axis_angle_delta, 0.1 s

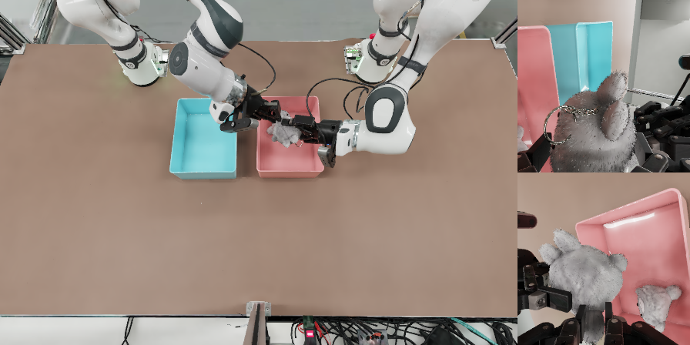R 401 65 256, -6 64 -77, -23 -76 -61, 20. L 420 99 228, -31 -89 -34, 2 -37 93, 86. Camera 826 24 936, -34 -2 -94, 0 100 -2

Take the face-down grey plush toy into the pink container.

right position: 0.0 0.0 0.0; gripper: 0.0
left position: 1.1 -1.1 -0.5; rotation: -0.87 0.14 0.48 1.6
